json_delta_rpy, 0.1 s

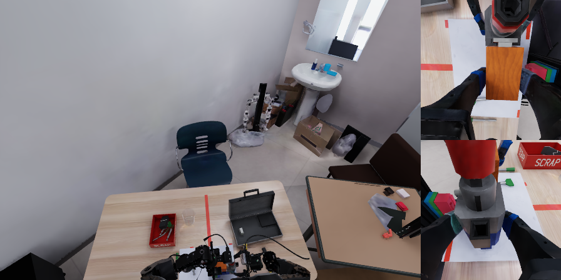R 167 -80 101, 1 95 -31, 100 -1 -1, 44. L 166 -25 141, 1 -36 -93, -100 -1 -1, 38. Camera -103 26 1256, 70 -5 -71, -8 -100 -1

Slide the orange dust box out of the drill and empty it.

{"right": {"grip": 0.32}, "left": {"position": {"x": 0.1, "y": 0.6, "z": -0.2}, "grip": 0.21}}
